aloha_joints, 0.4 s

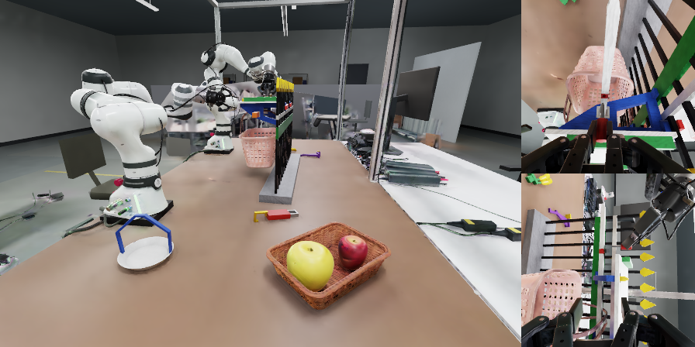R joints -20 -77 87 -116 5 146 -13, 204 122 399, 96 20 -21, 20 5 98, 52. L joints -42 -34 15 -144 -34 128 -100, 372 242 422, 5 -67 -74, 100 5 2, 16. Camera 556 -1301 454, -14 94 -32, 99 14 0
[-0.727, -0.597, 0.266, -2.511, -0.601, 2.242, -1.744, 0.18, -0.351, -1.352, 1.523, -2.023, 0.091, 2.552, -0.231, 0.59]

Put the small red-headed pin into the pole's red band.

[-0.746, -0.576, 0.279, -2.503, -0.624, 2.252, -1.732, 0.00, -0.351, -1.352, 1.523, -2.023, 0.091, 2.552, -0.231, 0.59]
